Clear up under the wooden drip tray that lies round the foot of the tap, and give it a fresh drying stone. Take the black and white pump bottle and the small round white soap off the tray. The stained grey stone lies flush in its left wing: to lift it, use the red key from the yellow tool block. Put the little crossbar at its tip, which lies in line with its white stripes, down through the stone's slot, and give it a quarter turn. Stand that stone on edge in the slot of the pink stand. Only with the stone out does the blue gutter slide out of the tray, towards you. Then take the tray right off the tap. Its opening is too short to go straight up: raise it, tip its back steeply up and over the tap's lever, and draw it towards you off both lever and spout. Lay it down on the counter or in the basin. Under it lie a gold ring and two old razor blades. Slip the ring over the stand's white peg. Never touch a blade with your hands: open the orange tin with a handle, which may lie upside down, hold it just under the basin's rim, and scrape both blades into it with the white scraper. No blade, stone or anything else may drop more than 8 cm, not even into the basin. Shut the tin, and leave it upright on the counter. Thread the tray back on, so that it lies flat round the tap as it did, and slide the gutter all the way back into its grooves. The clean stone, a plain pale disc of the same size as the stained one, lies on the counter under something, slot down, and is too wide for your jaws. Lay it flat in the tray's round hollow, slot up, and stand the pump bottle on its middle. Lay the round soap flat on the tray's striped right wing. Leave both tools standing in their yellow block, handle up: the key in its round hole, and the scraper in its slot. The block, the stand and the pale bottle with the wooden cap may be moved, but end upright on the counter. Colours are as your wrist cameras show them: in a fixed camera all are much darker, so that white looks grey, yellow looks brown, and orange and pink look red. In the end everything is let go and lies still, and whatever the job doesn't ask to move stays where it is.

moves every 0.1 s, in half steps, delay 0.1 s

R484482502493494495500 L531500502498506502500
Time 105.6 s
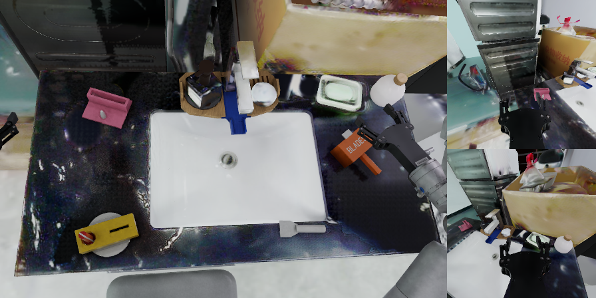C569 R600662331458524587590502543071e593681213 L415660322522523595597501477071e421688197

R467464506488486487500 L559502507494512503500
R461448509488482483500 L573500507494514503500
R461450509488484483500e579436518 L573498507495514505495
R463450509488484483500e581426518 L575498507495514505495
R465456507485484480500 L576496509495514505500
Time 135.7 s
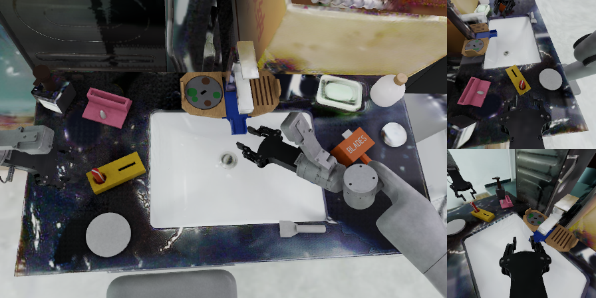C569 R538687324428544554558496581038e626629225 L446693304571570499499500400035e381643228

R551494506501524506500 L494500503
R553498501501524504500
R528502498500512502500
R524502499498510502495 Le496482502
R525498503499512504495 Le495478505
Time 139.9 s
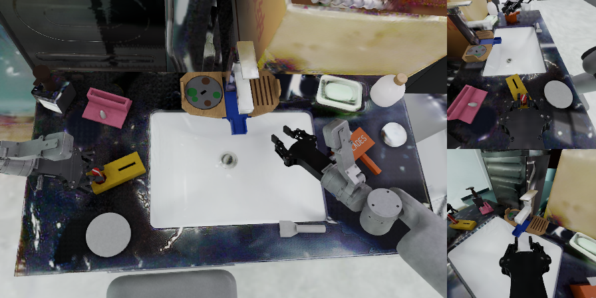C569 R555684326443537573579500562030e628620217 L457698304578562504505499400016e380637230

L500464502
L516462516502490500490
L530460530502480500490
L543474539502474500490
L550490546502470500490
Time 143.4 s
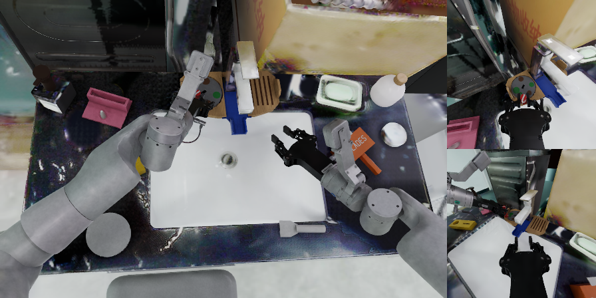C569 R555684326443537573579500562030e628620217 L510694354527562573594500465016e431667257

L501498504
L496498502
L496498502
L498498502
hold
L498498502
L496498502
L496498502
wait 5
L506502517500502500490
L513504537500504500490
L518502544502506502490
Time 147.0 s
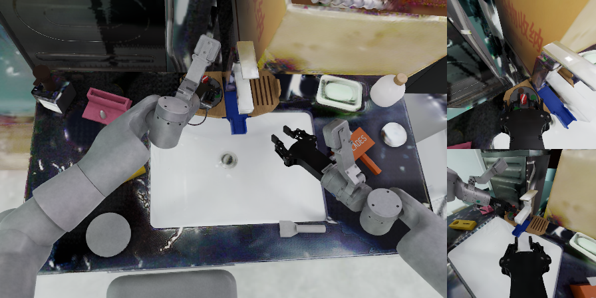C569 R555684326443537573579500562030e628620217 L514698366530561573592500461016e436660264

L500504498
L500504498
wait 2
L500502498500506500490
L502500498500514500490
L500498500500524502490
L500498500500530502490
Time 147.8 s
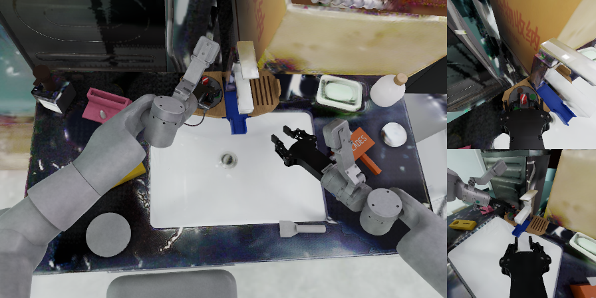C569 R555684326443537573579500562030e628620217 L515699365538561569588500452016e433658265

L494498503500532502490
L496498502500532502490
L496498502500532502490
L496498502500532500490
L494498503500532500490
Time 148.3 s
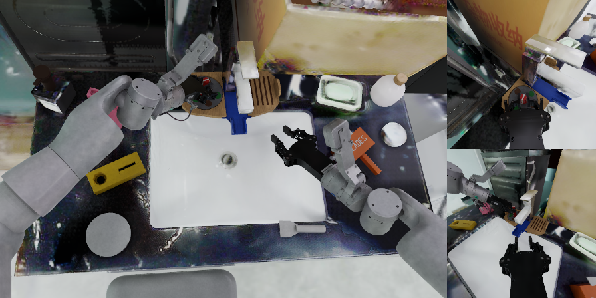C569 R555684326443537573579500562030e628620217 L515699365557562554569500428016e428650268

L497498504500532502490
L497498504502532502490
L499498504502532502490
L499500504500524502490
L499498504500518502490
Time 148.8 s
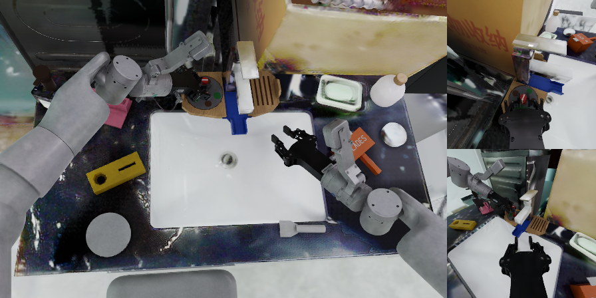C569 R555684326443537573579500562030e628620217 L515699365571562535544500410016e432643272

L500498502500510500490
hold
L500498502500500500514
L500498500500500500514
L502498500500500500511
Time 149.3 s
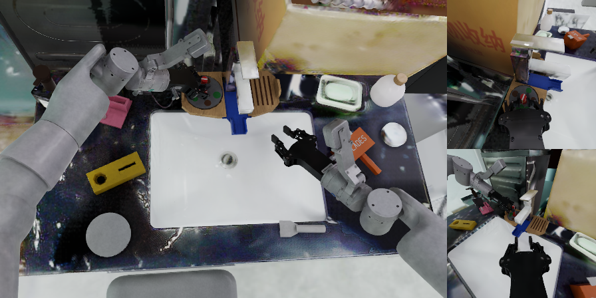C569 R555684326443537573579500562030e628620217 L514699365571562533542500409026e435641273

hold
hold
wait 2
L502498502500492500500
L502500502500486500500
L500500498500478500500
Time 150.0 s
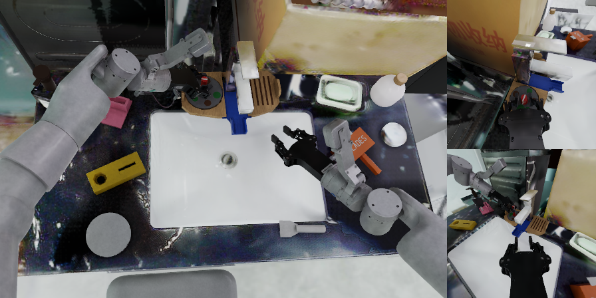C569 R555684326443537573579500562030e628620217 L515698366569562537547501412028e433643272

L500500498500472500500
L503500494500472498500
L503500496500470498500e487544479
L501500496500468498500e497548478
L505500495499468496500
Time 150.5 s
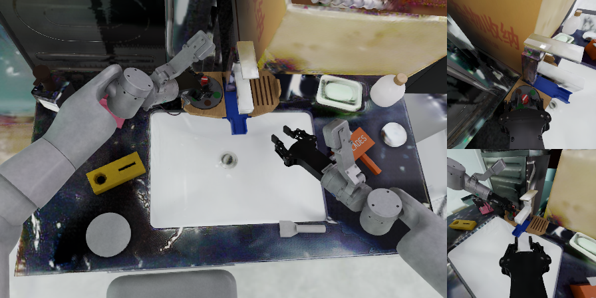C569 R555684326443537573579500562030e628620217 L514698366555562556570502429028e429650268

L503500496500470498500
L507500495498470498500
L507500495498470496500
L507500495499470496500
L505502495500470498500
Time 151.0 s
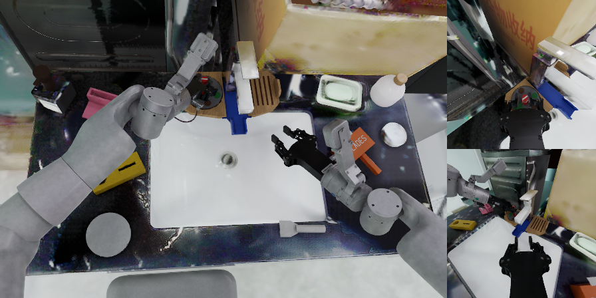C569 R555684326443537573579500562030e628620217 L513698367537562570588501452028e434659264

L507502495500470498500
L507500495500476498500
L507500495498482498500
L504500498500492498500
hold
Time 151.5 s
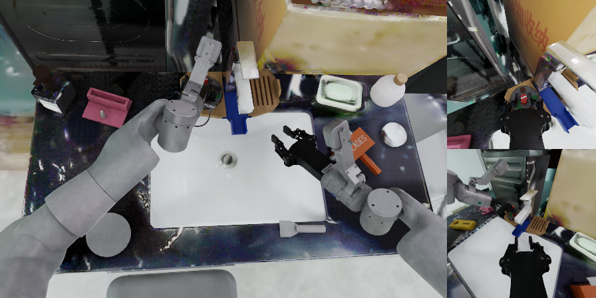C569 R555684326443537573579500562030e628620217 L514698366523562575595501470028e441664262

L498502500500500498473
L500500500500500498473
L500500502500500500484
L500500502500500500486
L500500500500500500486
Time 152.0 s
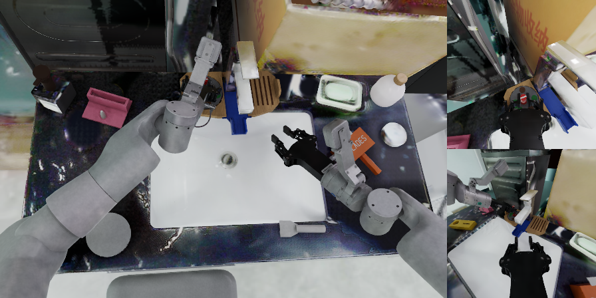C569 R555684326443537573579500562030e628620217 L514698366524562575595501470016e440663262

L500500500500500500486
L500500500500506500490
L500500500500512500490
L498500500500522500490
L498500500500530500490
L494500503500532502490
L494500503500530502490
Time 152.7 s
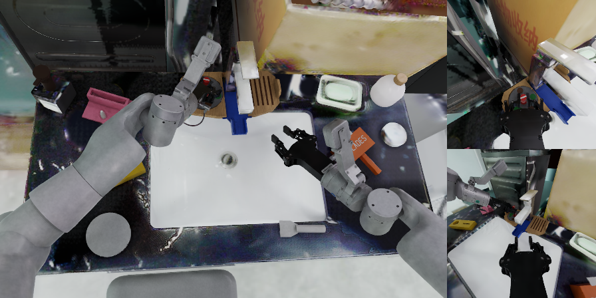C569 R555684326443537573579500562030e628620217 L515699365540562568586500449016e434659264

L494500503500530502490
L494500503500530502490
L494500503500530502490
L494500503502532500490
L494500503502532500490
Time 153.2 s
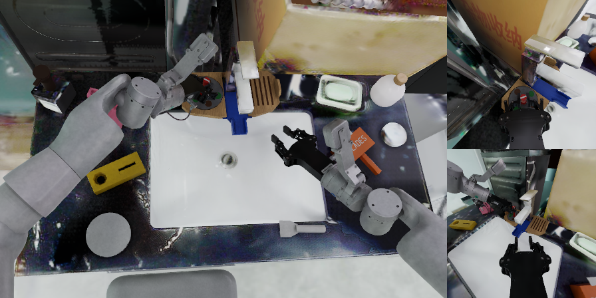C569 R555684326443537573579500562030e628620217 L515698365558561553568500426016e429651268

L492500503500530502490
L493500505500530502490
L495500505500530502490
L497500504500522502490
L497500504500516502490
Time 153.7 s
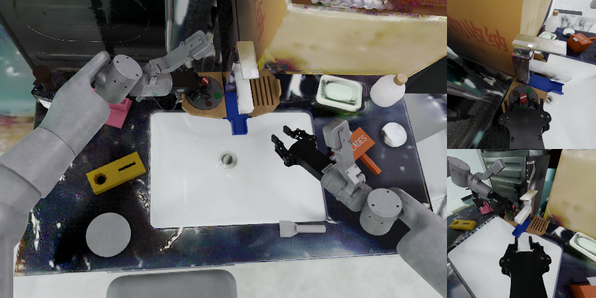C569 R555684326443537573579500562030e628620217 L515698365570562536546500411016e432644271

L498500502500510500490
L499500504
hold
hold
hold
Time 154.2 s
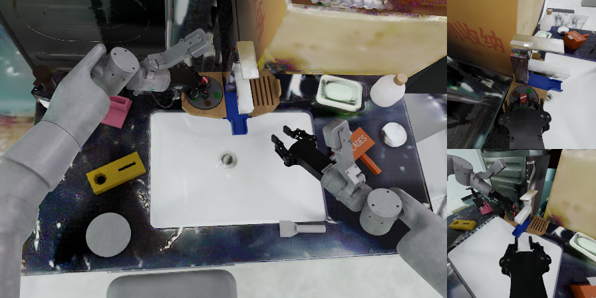C569 R555684326443537573579500562030e628620217 L515698365572562533542500409016e435642273

hold
R483504490511498489500 L498490500
R467510480523496477500 L498480500
R454514470527494474500 L500464500
R454514470525494477500 L502452502
R454514470525492477500 L495442489502512500490
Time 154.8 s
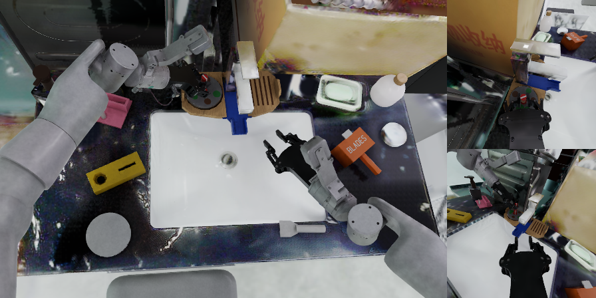C569 R549686322447533578574473561030e628622218 L514693365571562533542500409016e433639273

R454514470525492475500 L487440473502524500490
R454518470525494475500 L477446465502532500490
R454516470525494477500 L477452459500538500490
R454516470525494477500 L474462453500538500490
R456516471525494477500 L477468446502536500490
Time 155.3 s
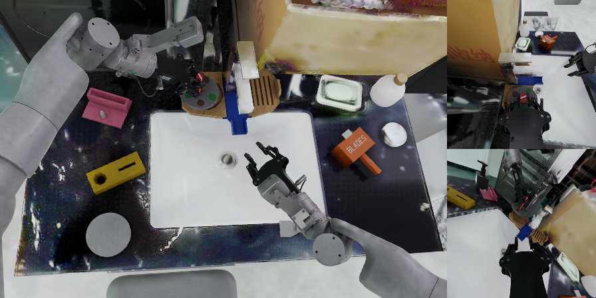C569 R539689316450524583560441553030e627629221 L510681354578562510513500401016e429633274

R461514475522494479500 L480486436500530500490
R467514478518494482500 L484500434500524500490
R469510480516496484500 L489508429500524500490
R471510481516496486500 L489512427500524500490
R471510481516496486500 L489514427500522500490
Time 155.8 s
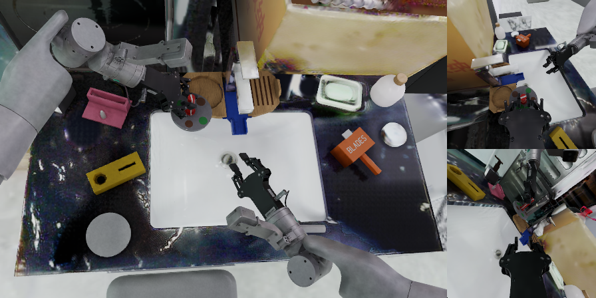C569 R530691311450517585546422543030e625636224 L506680337578562492489501401016e422631272

R474512483516498484500 L488516425500520500490
R480508488509498489500 L493512448498514500490
R480508488509496491500 L493510448498516500490
R478508487516496486500 L494512434500520498490
R476512483516498484500 L491516427500520498490
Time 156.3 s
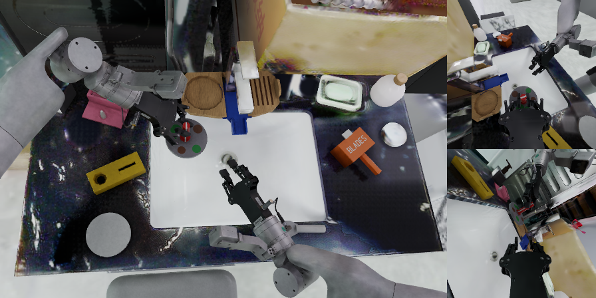C569 R525693307449512585534412533030e623642226 L504683322575562479473501404016e415632269

R482510488511498489500 L491512449500514500490e477486491
R476510485514496486500e488530498 L497504478e492478499
R467512480523496477500e484540500
R476514483512498486500
R478512485513496488500 L502496498
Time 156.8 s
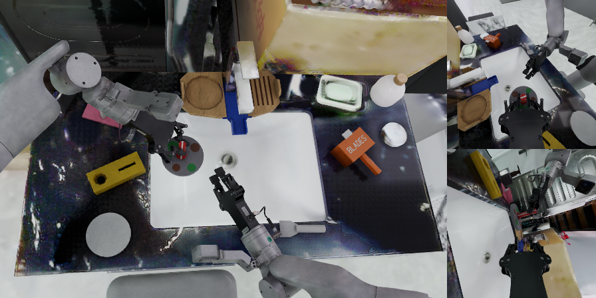C569 R519695303449507585520404520030e620649227 L502685315574563475467500406016e411630267

R476508487518496484500 L502496500
R476510485516498484500 Le501480504
R485506492509498491500 Le501478504
R487506494505498493500
R487504494509498493500
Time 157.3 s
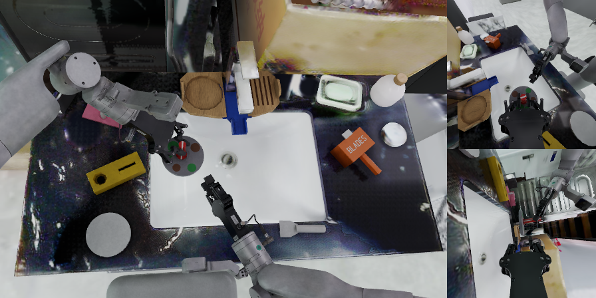C569 R515696301447503585509401509030e617654228 L502685315574563475467500406016e411628268

R487502494509498493500
R489502495509498491500
R487502496509498491500 Le502484504
R487504496507498493500 Le502480504
R489504495505500495500
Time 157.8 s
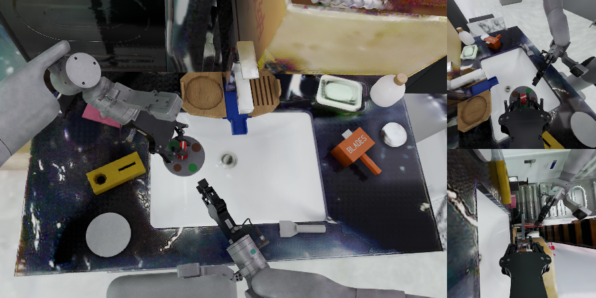C569 R511697299445500584501400501030e615656229 L502685315574562475467501406016e411626268

R496502499
hold
hold
hold
R490500519
R480498533
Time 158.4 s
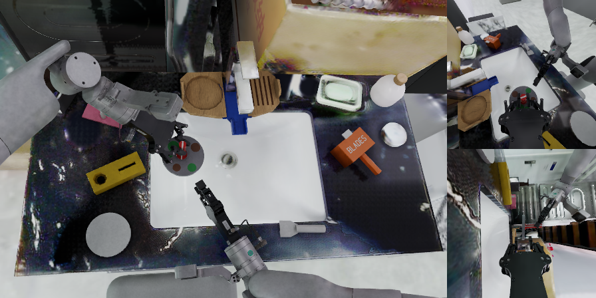C569 R511698299446501584500400501030e614657230 L502685315574562475467501406016e412625268

R482492531
R485492524
R487496524
R487496522
R490496515
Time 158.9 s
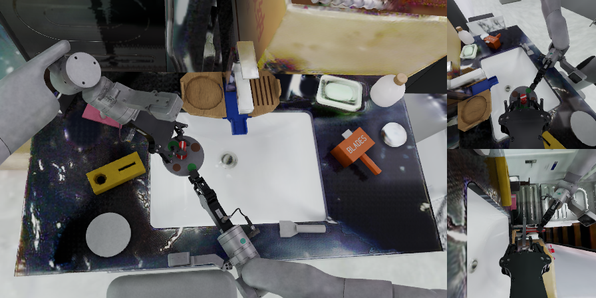C569 R507698305446500584500400500030e612659233 L502685315574562475467501406016e412625268

R492496513
R492498513
R492498515
R492498515
R492496513
